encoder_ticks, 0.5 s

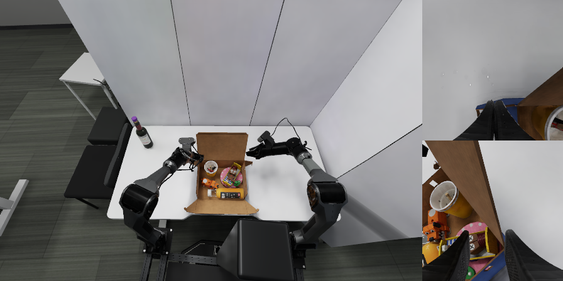R joints 5 105 -72 59 58 -72, 390 -127 194, 22 75 -62, 74 -54 -40, 30. L joints -24 96 -62 12 33 -31, 382 173 145, 45 -7 -89, -2 -100 7, 0. Camera -83 47 1022, 55 3 -84, 3 -100 -1
2101,3241,1233,2718,2708,1226,30,1779,3136,1341,2186,2422,1693,0

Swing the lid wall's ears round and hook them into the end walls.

2164,3198,1248,2462,2584,1606,21,1843,3175,1322,2086,2374,1839,0
